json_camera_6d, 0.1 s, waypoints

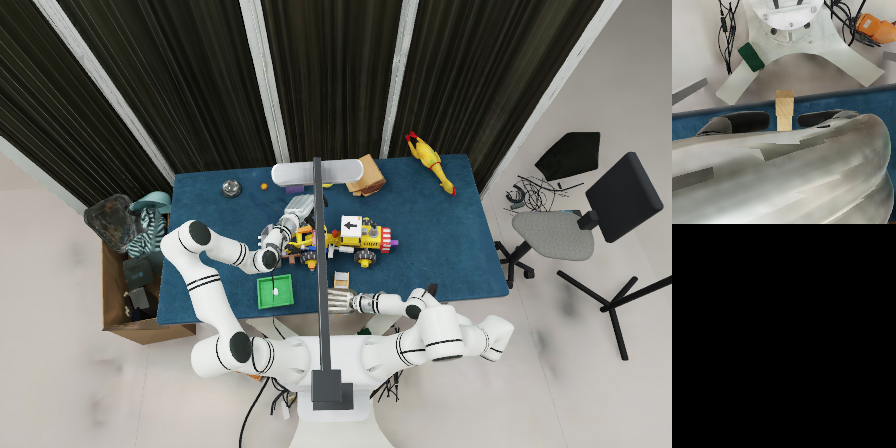R 8 277 1306, 1 46 89, -100 -5 3, 25, tips -6 91 122, -20 114 148, -18 82 83, -33 77 73, -53 77 67. L -39 -19 1279, 69 33 64, 5 -91 41, 83, tips -2 68 154, 10 146 162, 19 77 104, 39 77 99, 54 76 80. Camera 1356, 0 -45 -89
{"right": {"position": [0.008, 0.277, 1.306], "rotation": [-0.059, 0.887, -0.458, -0.998, -0.049, 0.035], "gripper": 0.025, "thumb": [-0.006, 0.091, 0.122], "index": [-0.020, 0.114, 0.148], "middle": [-0.018, 0.082, 0.083], "ring": [-0.033, 0.077, 0.073], "little": [-0.053, 0.077, 0.067]}, "left": {"position": [-0.039, -0.019, 1.279], "rotation": [-0.720, 0.249, 0.647, 0.053, -0.911, 0.410], "gripper": 0.083, "thumb": [-0.002, 0.068, 0.154], "index": [0.010, 0.146, 0.162], "middle": [0.019, 0.077, 0.104], "ring": [0.039, 0.077, 0.099], "little": [0.054, 0.076, 0.080]}}

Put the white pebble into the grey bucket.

{"right": {"position": [0.008, 0.277, 1.306], "rotation": [-0.060, 0.888, -0.457, -0.998, -0.052, 0.031], "gripper": 0.032, "thumb": [-0.006, 0.091, 0.121], "index": [-0.020, 0.113, 0.147], "middle": [-0.018, 0.082, 0.083], "ring": [-0.033, 0.077, 0.073], "little": [-0.053, 0.077, 0.067]}, "left": {"position": [-0.043, -0.002, 1.283], "rotation": [-0.723, 0.267, 0.637, 0.073, -0.888, 0.454], "gripper": 0.080, "thumb": [-0.002, 0.068, 0.154], "index": [0.010, 0.146, 0.162], "middle": [0.019, 0.077, 0.104], "ring": [0.039, 0.077, 0.099], "little": [0.054, 0.076, 0.080]}}
